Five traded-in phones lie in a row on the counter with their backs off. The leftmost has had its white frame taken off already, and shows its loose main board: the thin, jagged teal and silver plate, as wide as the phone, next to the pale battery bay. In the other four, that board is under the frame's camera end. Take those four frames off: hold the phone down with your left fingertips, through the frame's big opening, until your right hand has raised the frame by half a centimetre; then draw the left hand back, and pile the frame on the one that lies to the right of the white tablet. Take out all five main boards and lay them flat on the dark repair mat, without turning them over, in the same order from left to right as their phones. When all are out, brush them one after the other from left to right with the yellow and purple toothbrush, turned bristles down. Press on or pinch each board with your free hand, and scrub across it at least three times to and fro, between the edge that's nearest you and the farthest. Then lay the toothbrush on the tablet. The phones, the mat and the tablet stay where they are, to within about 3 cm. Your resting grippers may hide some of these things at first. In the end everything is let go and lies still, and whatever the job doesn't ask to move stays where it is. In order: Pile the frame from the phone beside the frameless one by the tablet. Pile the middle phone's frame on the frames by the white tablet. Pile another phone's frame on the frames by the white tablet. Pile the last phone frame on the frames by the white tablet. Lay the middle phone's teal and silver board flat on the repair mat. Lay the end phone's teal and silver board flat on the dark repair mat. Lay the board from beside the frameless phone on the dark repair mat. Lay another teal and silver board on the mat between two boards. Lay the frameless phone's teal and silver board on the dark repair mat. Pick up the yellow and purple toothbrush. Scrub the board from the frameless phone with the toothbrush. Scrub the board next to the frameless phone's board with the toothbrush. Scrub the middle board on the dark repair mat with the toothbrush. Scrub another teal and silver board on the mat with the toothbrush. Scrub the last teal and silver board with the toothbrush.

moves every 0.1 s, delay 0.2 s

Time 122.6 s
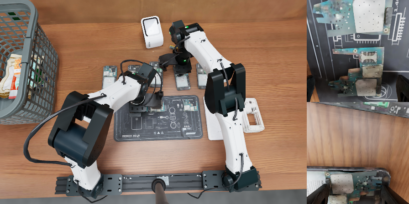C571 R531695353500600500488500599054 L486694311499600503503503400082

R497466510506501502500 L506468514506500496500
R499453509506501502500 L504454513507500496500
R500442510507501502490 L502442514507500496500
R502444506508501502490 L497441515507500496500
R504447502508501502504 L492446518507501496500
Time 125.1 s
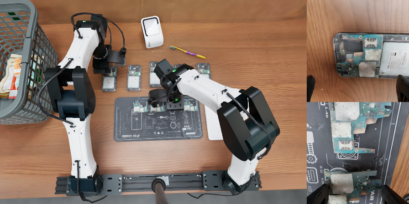C571 R521690311500600500494500600054 L449687354498600503503503400082

R501498501501502499504 L501503499
R501498501 L501503499
R501498501 L501503499
R501498501 L501503499
R500498501501502500490 L501503499
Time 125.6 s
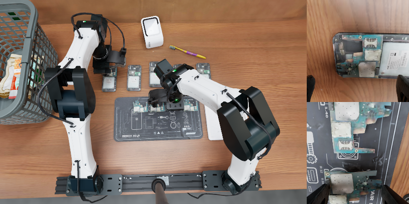C571 R521690311500600500494500600054 L449687354498600503503503400082

R500498501501501500504 L502503499
L501502500
R500498501500500500490
R500498501500500500504
R500498502
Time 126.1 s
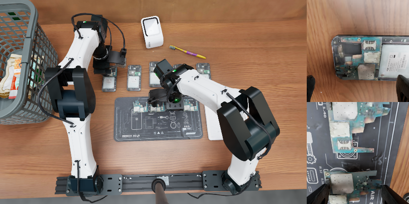C571 R521690311501600500496500600054 L450688354499600502502502400082

R499498502
R499498502
R499498502501500500490
R499498502
R499498502501500500504 L499498501
R499498502 L499498501
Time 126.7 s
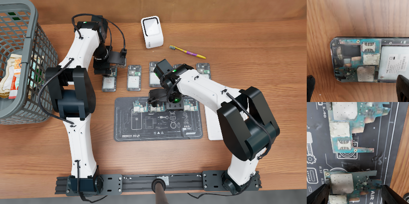C571 R521690311501600500496500600054 L450688354499600502501502400082

R499498502 L499498501
R499498502 L499498501
R499498502 L499498501
R500501502501501501490 L499503502
R501504502501502501504 L499507503500501500500
R503508500 L498512503
R504512499 L498515504501502500500
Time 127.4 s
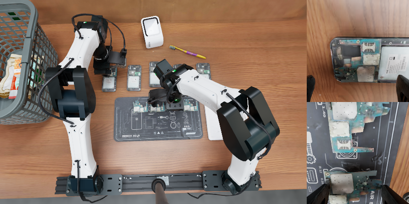C571 R521690312501600501496499600054 L450689354499600501501501400082

R505513497 L498513503
R505514496498502499490 L498512499
R506513495497501498490 L498511495
R506511495497501498504 L498509495
R506509496497501499500 L498507495
